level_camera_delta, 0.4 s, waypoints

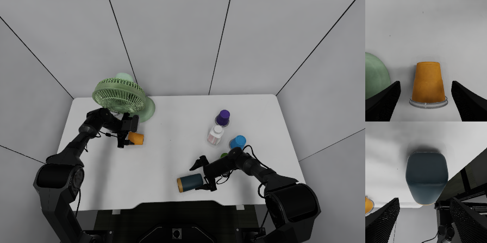R 69 808 157, -67 72 -19, 26 -1 -96, 76. L -222 798 356, 34 94 9, -6 12 -99, 79. Camera 885, 1 88 47, 100 -2 0

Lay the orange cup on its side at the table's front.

R498521497502502493499 L506523500501499500499
